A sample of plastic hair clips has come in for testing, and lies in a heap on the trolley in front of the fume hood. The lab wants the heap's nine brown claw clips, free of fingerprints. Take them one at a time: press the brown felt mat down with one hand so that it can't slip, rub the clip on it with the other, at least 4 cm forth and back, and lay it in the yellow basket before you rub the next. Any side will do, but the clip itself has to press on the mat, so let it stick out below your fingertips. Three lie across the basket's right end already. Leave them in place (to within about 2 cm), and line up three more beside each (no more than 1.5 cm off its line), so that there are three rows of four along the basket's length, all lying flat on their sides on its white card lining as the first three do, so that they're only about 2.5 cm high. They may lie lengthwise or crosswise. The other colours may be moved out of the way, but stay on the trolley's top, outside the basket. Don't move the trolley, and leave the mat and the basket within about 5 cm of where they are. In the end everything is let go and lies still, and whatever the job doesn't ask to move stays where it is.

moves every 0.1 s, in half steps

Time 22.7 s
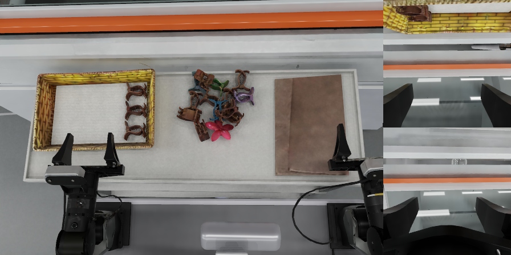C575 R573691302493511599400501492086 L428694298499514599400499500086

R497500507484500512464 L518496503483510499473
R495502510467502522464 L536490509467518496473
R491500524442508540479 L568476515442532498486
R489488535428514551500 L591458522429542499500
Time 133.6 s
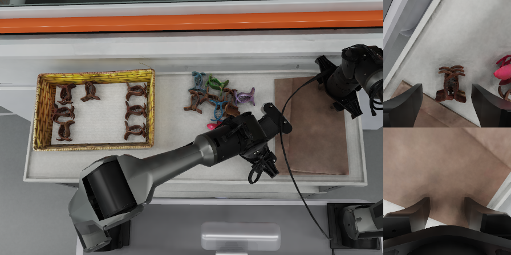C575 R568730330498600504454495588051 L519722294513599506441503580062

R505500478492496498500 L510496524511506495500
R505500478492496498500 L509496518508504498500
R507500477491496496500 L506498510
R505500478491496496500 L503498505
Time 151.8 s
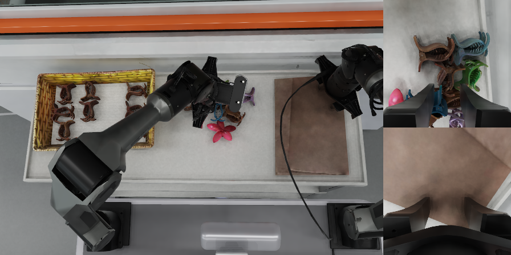C575 R568730330498600504454495588051 L493720327510597521523478595032

R505508478492496498500 L496534500
R507508477492496498500 L496528500
R505508478491496496500 L495522499
R505508478491494496500 L493518497
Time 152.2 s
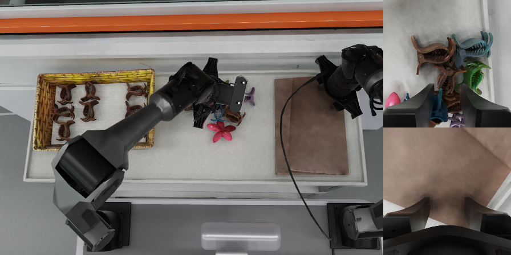C575 R568730330498600504454495588051 L494722328510597521523478595032

R505508478492496498500 L492516498497498502468
R505508478492496498500 L492516498497498502468
R505510478491496496500 L493514497497498502483
R505510478491496496500 L496512498
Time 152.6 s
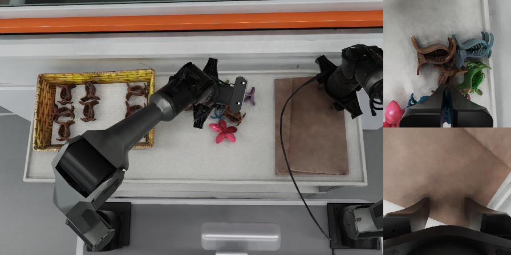C575 R568730330498600504454495588051 L494722328510597520523478595004

R505508478492496498500 L496512498
R505508478492496498500 L496510498
R505510478491496496500 L496510498
R505510478491496496500 L500500500500500500498
R505510478492496498500
R505510478492496498500
R505510478491496496500
R505510478491496496500 L499478498
R505510478492496498500 L498454497
R505508478492496498500 L497430495
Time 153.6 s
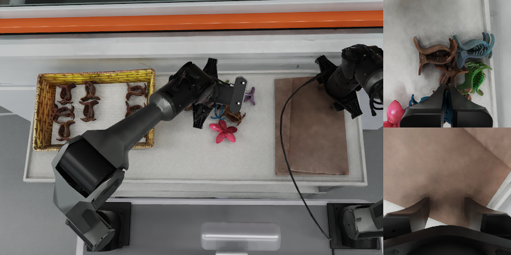C575 R568730330498600504454495588051 L493721327509598519523479595003

R505510478491496496500 L498410497
R505510478491496496500 L494398490
R505508478492496498500 L489398481501502497498
R507508477492496498500 L465424442493500500498
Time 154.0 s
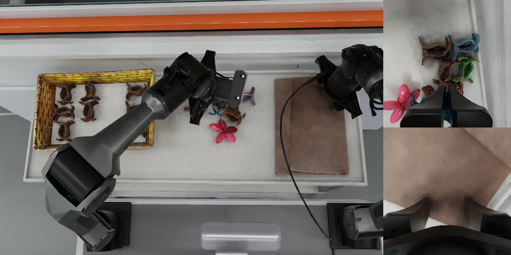C575 R568730330498600504454495588051 L492709326509598519524479595003

R505510478491496496500 L445452405486498499498
R505510478491496496500 L433492382478498502498
R505508478492496498500 L430522374473498505498
R505508478492496498500 L452562410471498510498
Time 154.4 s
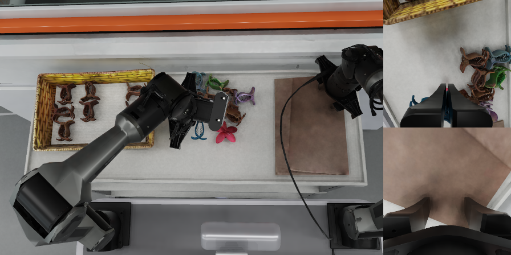C575 R568730330498600504454495588051 L481709309506599509522490597003

R505508478491496496500 L473594444473498514498
R505508478491496496500 L492590475481500511498
R505508478492496498500 L502580487489500505498
R505508478492496498500 L505544492494500501498
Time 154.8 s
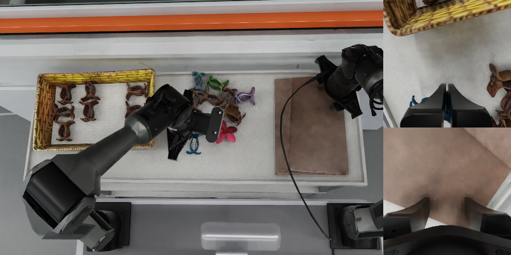C575 R568730330498600504454495588051 L478722305500600501522499598003

R505508478491496496500 L506518491
R505508478491496496500 L504504491
R505508478492496498500 L503500489
R507508477492496498500 L503500489
R505508478491496496500 L502502487
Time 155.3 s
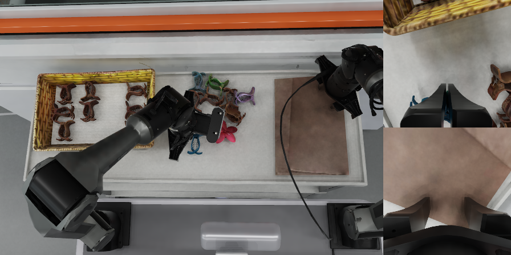C575 R568730330498600504454495588051 L478724305501600501522499598003

R505508478491494496500 L503500489
R505508478491496496500 L502500492
R507508477492496498500 L500500496
R505508478492496498500
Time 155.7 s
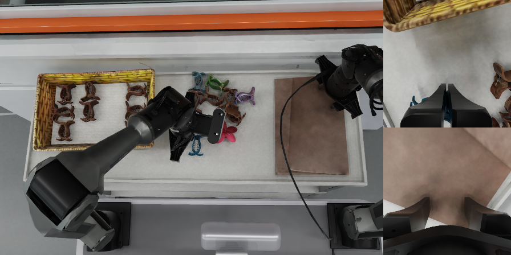C575 R568730330498600504454495588051 L479724304501600500522500598003

R505508478491496496500
R505508478491494496500
R505508478491496496500 L500504500
R505508478492496498500 L501510502
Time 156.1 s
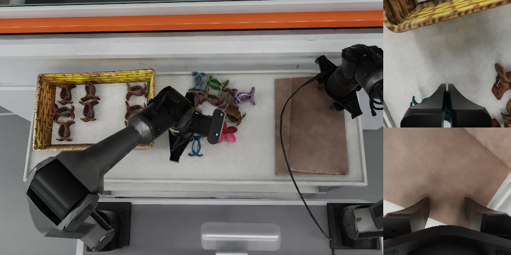C575 R568730330498600504454495588051 L478724304500600499522500598003

R505508478492496498500 L501516502
R507508477491496496500 L501514502
R505508478491496496500 L500516500
R505506478492496498500 L501518502
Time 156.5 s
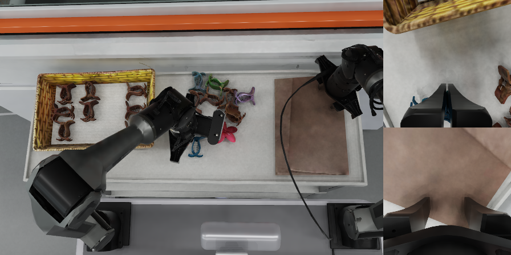C575 R568730330498600504454495588051 L478726304500600499522501598003

R507506477492496498500 L501522502
R505508478491496496500 L501518502
R505506478491494496500 L503518501
R505506478491496496500 L503520501
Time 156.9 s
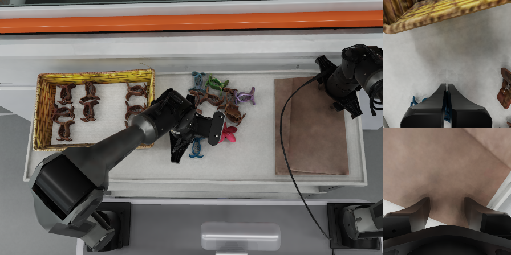C575 R568730330498600504454495588051 L478728304500600499522501598003

R505506478492496498500 L501522502
R507506477492496498500 L500500500
R507506477491496496500 L500500500
R505506478491494496500
R505506478491496496500
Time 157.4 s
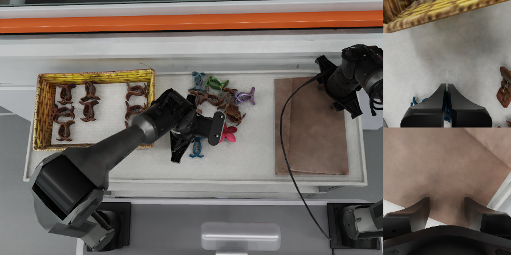C575 R568730330498600504454495588051 L479728304500600499522501597003

R505506478492496498500 L501502502502500499525
R507506477491496496500 L501502502502500499525
R505506478491496496500 L501502502500500500516
R505506478492496498500
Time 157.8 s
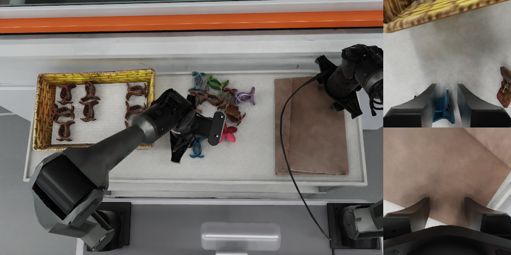C575 R568730330498600504454495588051 L479728304500600499522501597026

R507506477492496498500
R505506478491496496500
R505506478491494496500
R505506478492496498500
R507506477491496496500
R505506478491496496500 L500468500502500499500
R505506478491496496500 L499438498502500496500
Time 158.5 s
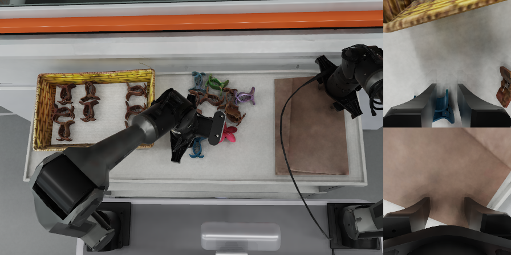C575 R568730330498600504454495588051 L479727304500600499522501597026

R507506477492496498500 L506402510506502494500
R507504477492496498500 L509380518508506493500
R505506478491496496500 L535410565512522493518
R504506476491494496500 L556446608516536492518
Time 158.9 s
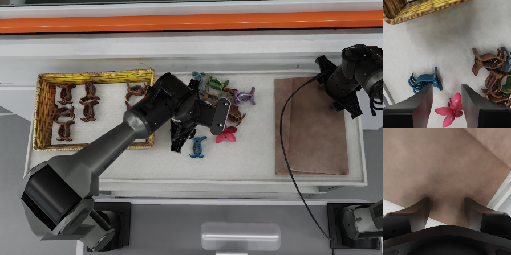C575 R568730330498600504454495588051 L484712310505600504529495596039

R505504478491496496500 L566484628516542495508
R507504477491496496500 L563504628514540496500
R505504478492496498500 L539526584505526501500
R505504478492496498500 L515538545499514505500
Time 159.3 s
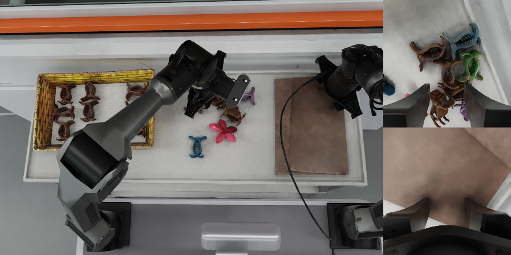C575 R568730330498600504454495588051 L494716328507600507548491587043

R505504478491496496500 L501524518498504504500
R505504478491496496500 L497502511
R505504478491496496500 L497482511
R507504477491496496500 L499476510
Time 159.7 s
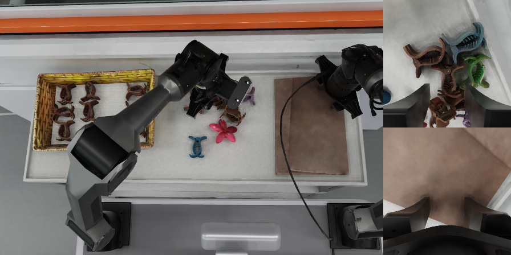C575 R568730330498600504454495588051 L494720328504600504549494587043

R507504477491496496500 L499476510
R507504477491496496500 L498478508
R505504478492496498500 L498480508
R507504477492496498500 L497484507
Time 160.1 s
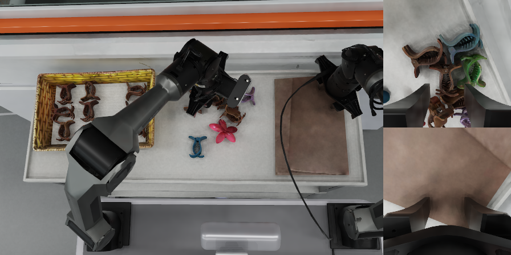C575 R568730330498600504454495588051 L494719329505600505548493587043

R507504477491496496500 L498488504
R505504478491494496500 L498494501
R505504478491496496500
R505504478491496496500
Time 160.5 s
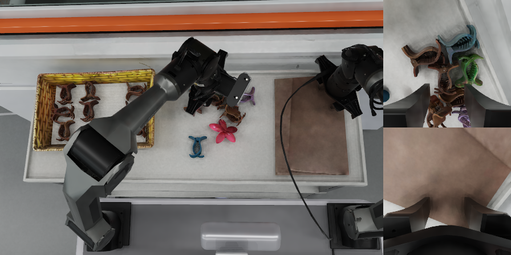C575 R568730330498600504454495588051 L494718330506600506548491587043

R505504478492496498500
R507504477491496496500 L500506500498498501500
R507504477491496496500 L500512500497494502500
R505504478491496496500 L500518500495492503500
R507504477491496496500 L500524500495490503500
R507504477491496496500 L500528500493490504500
R507504477492496498500 L500528500493490504500
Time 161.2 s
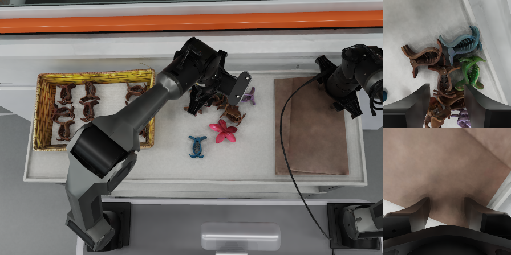C575 R568730330498600504454495588051 L494720330505600505545493589043

R507504477491496496500 L500528500493488504500
R505502478491496496500 L499522498495492503500
R505502478491496496500 L499522498495494503500
R507504477491496496500 L499522498497496502500
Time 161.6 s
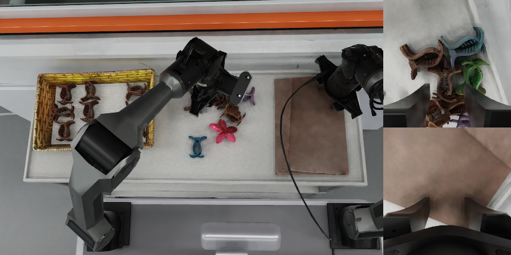C575 R568730330498600504454495588051 L494722330504600503542496590043

R505502478492496498500 L499526498497496502500
R507502477492496498500 L499528498497496502500
R507504477491496496500 L498530497495496503500
R505504478491494496500 L498530497495498503500
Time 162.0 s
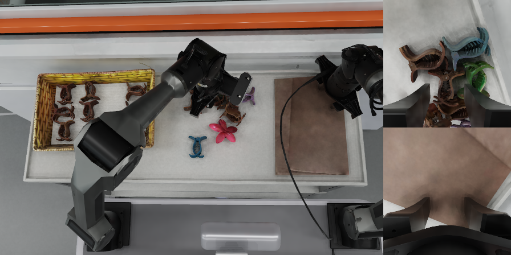C575 R568730330498600504454495588051 L493724329502600502542498591043

R505502478491496496500 L499532498
R505502478491496496500 L499532498
R505502478492496498500 L499532498497498502500
R507502477491496496500 L501526497
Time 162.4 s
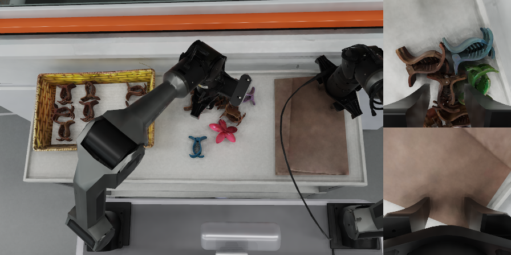C575 R568730330498600504454495588051 L493727329502600501542499591043

R507504477491496496500 L501520497
R505502478492496498500 L501514497
R507502477491496496500 L501512497498498501460
R505502478491496496500 L502512499498498501460
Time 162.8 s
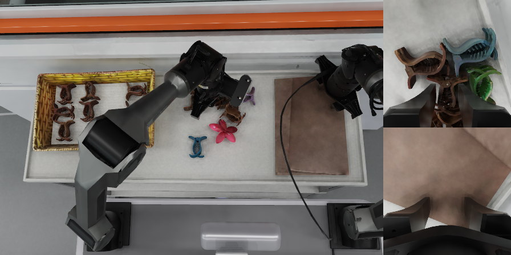C575 R568730330498600504454495588051 L493728329501600500542499591024

R505502478491496496500 L502510499498498501473
R507502477491496496500 L499508498498498501482
R507502477491496496500 L499508498498498501483
R507502477491496496500 L500508500498500501483
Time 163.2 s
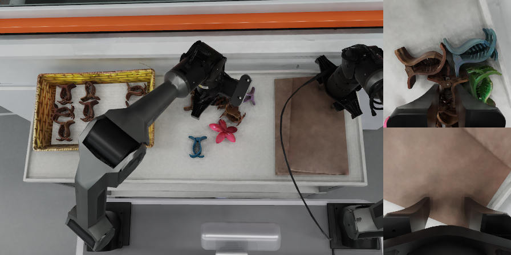C575 R568730330498600504454495588051 L493728329501600500541499591019

R505502478492496498500 L499508498
R507502477492496498500 L500500500500500500490
R505502478491496496500
R505504478491494496500
R505502478491496496500
R507502477491496496500 L500476500505500497490
R507502477491496496500 L500452500508500493490
R507504477491496496500 L498428501513500490490
R507504477491496496500 L500408500516500488490
R505502478491496496500 L502400499518498487490
